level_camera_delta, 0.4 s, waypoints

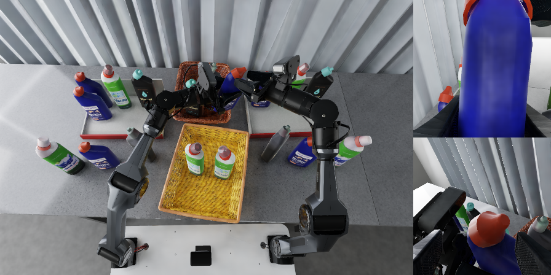R 110 509 429, -78 17 60, 62 36 70, 64. L 93 597 464, 94 7 34, 33 8 -94, 41. Camera 926, 1 90 44, 100 -1 0

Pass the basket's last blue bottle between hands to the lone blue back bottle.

R479509524499501499497 L499498501501499500459
